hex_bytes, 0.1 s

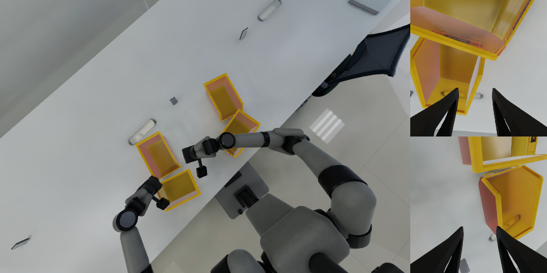R -78 763 -5, -39 91 -14, -86 -42 -29, 44. L -250 770 -135, -10 98 19, -71 6 -70, 44. Camera 965, 0 99 11, 100 0 0

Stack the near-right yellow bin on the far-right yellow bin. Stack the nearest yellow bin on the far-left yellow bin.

7DF6CC77182283E90280589F7F27EE80C84A6C17F4
